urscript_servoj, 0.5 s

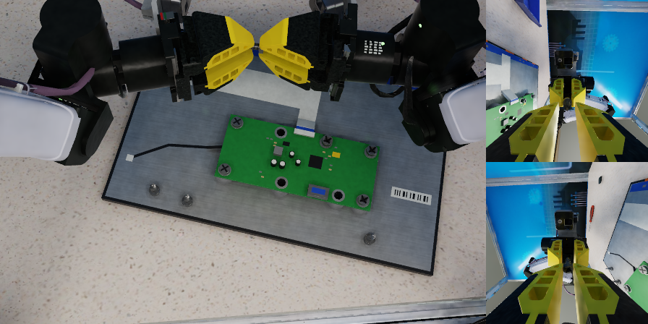R joints 17 109 39 70 -61 91, 332 -38 167, 18 98 0, -2 1 -100, 13. L joints -22 112 46 64 57 -90, 334 -7 167, 13 -99 -2, 4 -1 100, 22. Camera -19 31 711, 37 -5 -93, -8 -100 2
servoj([0.2970, 1.8940, 0.6873, 1.2195, -1.0568, 1.5933]) # right
rq_move(220) # right
servoj([-0.3827, 1.9508, 0.7998, 1.1226, 0.9973, -1.5790]) # left
rq_move(195) # left

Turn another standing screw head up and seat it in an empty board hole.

servoj([0.2214, 1.7174, 0.8537, 0.4084, -1.2228, 0.9008]) # right
rq_move(255) # right
servoj([-0.3315, 1.7665, 0.8437, 0.5370, 1.0557, -1.1183]) # left
rq_move(194) # left
